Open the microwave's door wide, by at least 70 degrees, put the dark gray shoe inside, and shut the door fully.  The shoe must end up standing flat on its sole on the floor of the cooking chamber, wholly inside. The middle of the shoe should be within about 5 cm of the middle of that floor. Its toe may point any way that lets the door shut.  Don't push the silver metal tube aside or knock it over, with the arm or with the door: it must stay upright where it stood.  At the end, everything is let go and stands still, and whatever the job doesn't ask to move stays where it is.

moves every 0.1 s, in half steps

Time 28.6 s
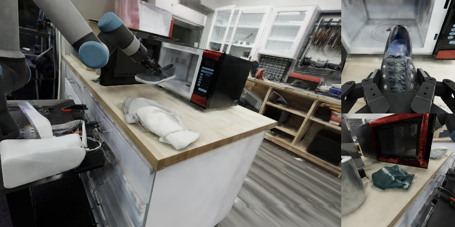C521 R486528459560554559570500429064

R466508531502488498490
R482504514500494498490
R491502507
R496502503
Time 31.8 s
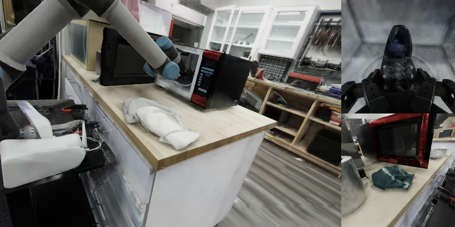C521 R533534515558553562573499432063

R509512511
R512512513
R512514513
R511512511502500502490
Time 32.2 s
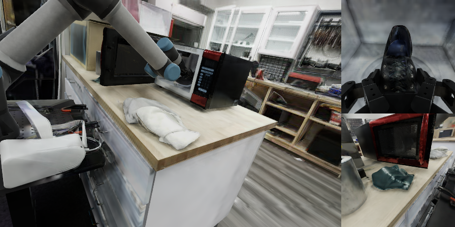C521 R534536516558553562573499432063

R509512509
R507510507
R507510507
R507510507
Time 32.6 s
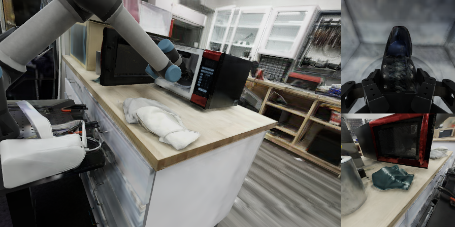C521 R535537517558553562573500432063

R505508507
R505508505
R505508505
R505508505
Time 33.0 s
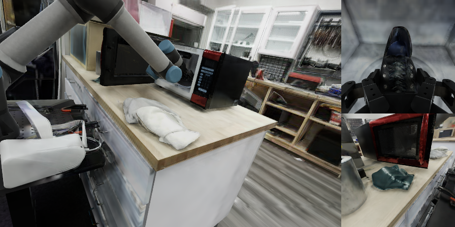C521 R536538518558553562573501432063

R504508503
R504506503
R503506504
R503506504
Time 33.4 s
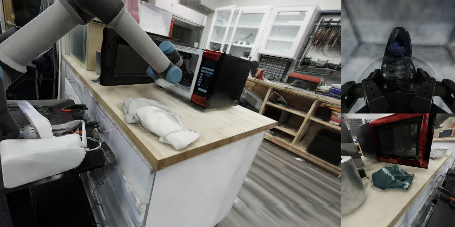C521 R537538519558553562573501432063

R503506504
R503508504
R504508503
R504508503
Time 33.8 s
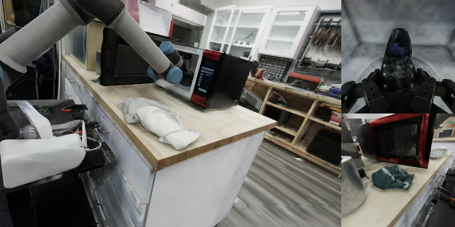C521 R537539519558553562573501432063

R504508503
R502506502500500500522
R500506502500500500522
R500506500500500500522
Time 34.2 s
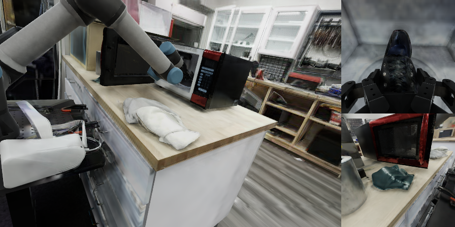C521 R537539520558553562573501432065

R500506500500500500522
R500506500500500500518
hold
hold
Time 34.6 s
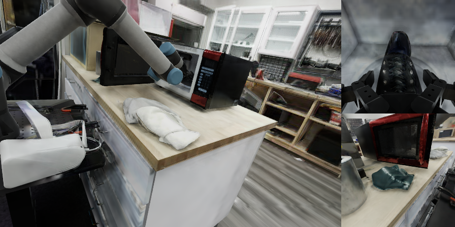C521 R537540520558553562573501432085

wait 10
R495494491
R482482472
R462464440
R437442405
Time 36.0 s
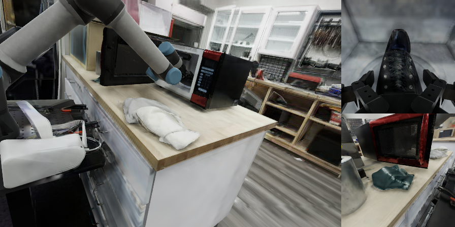C521 R535539517558553562573501432085

R410426371
R383418344
R358418327
R339426321
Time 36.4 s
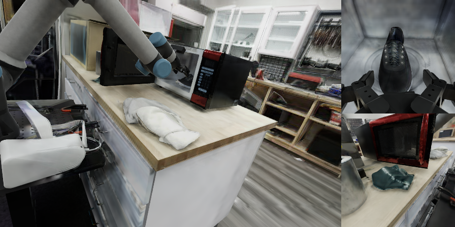C521 R523531500557553562573501432085

R330438325
R332454340
R349468364
R382478398
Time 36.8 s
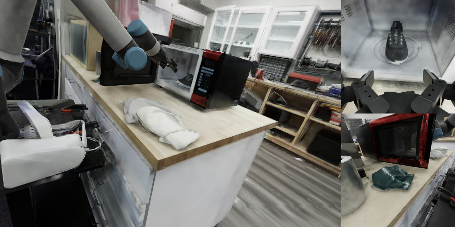C521 R503525481557553562573501432085

R423486433
R455488462
R477490479
R491492489
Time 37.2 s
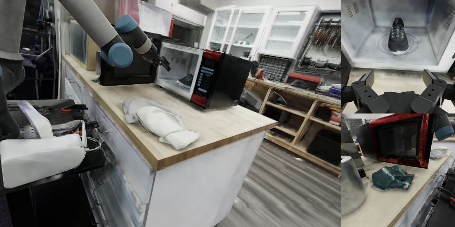C521 R495525475557553562573501432085

R497492494
R499492496
R502494498
R502494498
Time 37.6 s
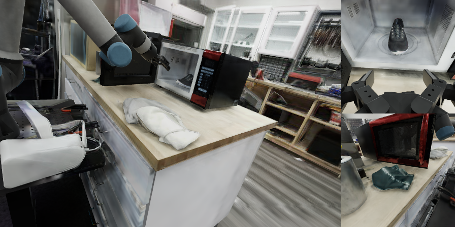C521 R495524475558553562573501432085

hold
hold
hold
hold
hold
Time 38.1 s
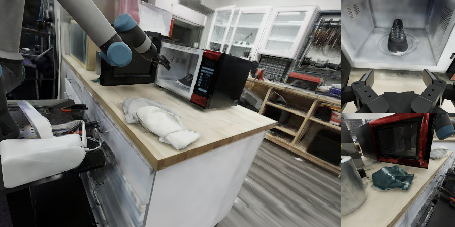C521 R495524474558552562573501432085

R476464513493506505460
R451428525489512509460
R426392534486516514460
R409368542484520518490
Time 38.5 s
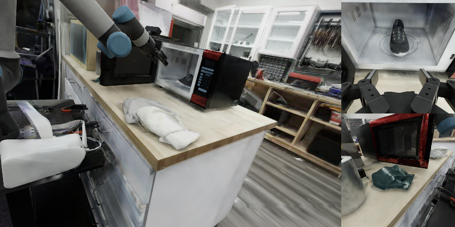C521 R491517477558557558570500429065

R399354544483522520460
R420384535486516516460
R416380535486518516460
R414376535486518516460
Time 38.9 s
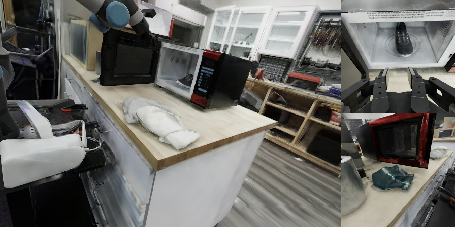C521 R481502481558565550564501423027

R406364540484520516467
R397360546484526518480
R418390537488520514493
R412394540488524514495
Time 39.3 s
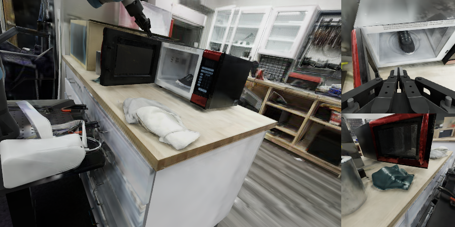C521 R470487486557572540557500418001

R426426536491524509500
R434452535493526507500
R444476532495528505500
R452494531497528504499
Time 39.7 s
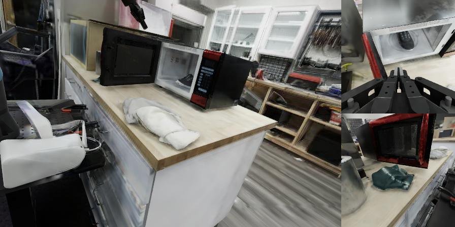C521 R462480490559575532548500412001

R459502530498526502499
R461508529498526502499
R461510529498526502499
R462512531498528502499
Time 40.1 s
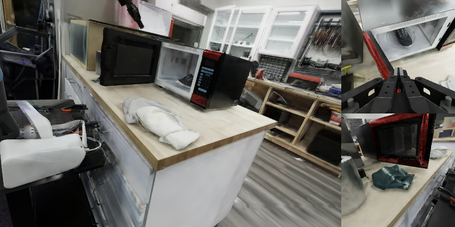C521 R457480493561575525538500407001

R460514531498528502499
R463514529500526502499
R463514529500526500499
R463514529500526500499
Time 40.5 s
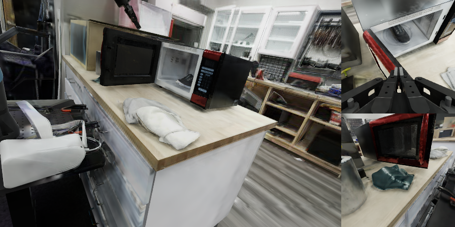C521 R453481496563576518527500404001

R461514529498528500499
R460514531498528502499
R463514529498526502499
R469522526498522502499
